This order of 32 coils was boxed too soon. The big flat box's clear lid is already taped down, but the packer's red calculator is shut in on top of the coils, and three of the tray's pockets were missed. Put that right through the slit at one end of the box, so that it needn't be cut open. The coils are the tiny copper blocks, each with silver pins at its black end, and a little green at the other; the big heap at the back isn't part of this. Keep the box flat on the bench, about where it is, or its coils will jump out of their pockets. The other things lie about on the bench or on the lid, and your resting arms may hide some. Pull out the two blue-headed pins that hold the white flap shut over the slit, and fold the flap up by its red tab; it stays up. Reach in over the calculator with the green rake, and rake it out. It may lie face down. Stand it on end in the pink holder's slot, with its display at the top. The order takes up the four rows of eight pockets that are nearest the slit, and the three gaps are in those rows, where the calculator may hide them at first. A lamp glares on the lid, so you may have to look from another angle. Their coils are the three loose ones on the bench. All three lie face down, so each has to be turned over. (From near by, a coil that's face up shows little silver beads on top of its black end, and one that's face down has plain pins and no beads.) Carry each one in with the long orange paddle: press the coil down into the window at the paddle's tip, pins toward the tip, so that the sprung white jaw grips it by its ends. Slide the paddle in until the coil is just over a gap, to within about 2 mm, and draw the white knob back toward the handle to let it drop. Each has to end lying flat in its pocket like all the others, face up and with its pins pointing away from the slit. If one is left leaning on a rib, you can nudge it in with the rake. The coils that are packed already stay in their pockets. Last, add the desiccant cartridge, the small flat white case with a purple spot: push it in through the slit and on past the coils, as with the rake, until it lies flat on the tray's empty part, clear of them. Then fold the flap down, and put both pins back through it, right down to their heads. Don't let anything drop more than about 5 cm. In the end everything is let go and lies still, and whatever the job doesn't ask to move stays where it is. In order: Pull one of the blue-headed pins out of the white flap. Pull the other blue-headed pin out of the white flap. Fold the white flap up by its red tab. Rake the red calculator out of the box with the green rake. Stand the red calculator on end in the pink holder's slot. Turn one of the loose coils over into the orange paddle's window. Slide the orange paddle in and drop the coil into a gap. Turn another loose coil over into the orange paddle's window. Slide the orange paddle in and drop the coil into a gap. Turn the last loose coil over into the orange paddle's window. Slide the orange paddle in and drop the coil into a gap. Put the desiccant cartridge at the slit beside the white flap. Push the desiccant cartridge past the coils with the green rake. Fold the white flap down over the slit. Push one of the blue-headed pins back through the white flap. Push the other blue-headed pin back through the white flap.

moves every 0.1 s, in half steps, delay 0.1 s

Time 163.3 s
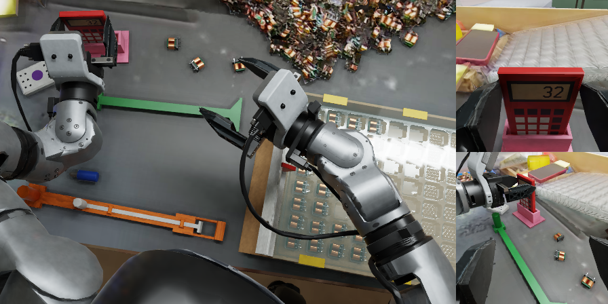C577 R495639307420519556558502582079e551623238 L447650336496511599600501504062e429611277

L505500502
L505498502
L505494502
L507494501
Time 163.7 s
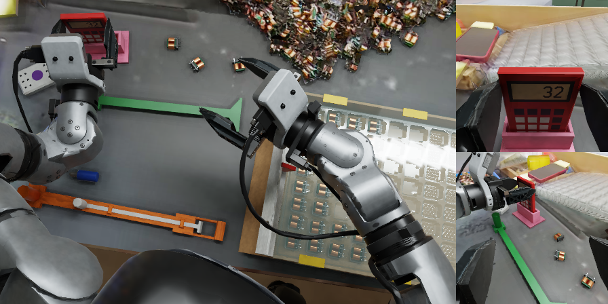C577 R495639307420519556558502582079e551623238 L446652336496511599600501504062e430612277

L507494501
L507494501
L507494501
L507494501
L507494501
L506494499
L504494500
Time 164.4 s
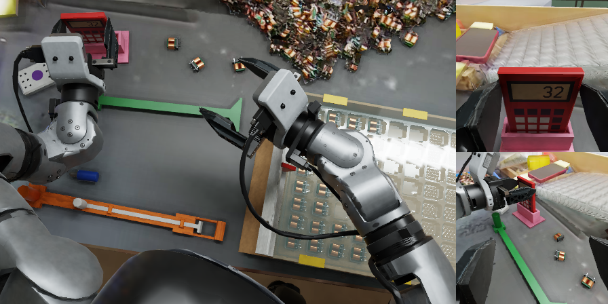C577 R495639307420519556558502582079e551623238 L447651336496510599600500504062e430612277

L503496501
L503496501
L503496501
L502496499
L502496499
L503496501
L503496501
L502496499
L502496499
L503496501
R509498491499500498460 L503496501502502499519
R517496484498500496460 L503496501502500499519
R522496477496498495475 L502496499502500499513
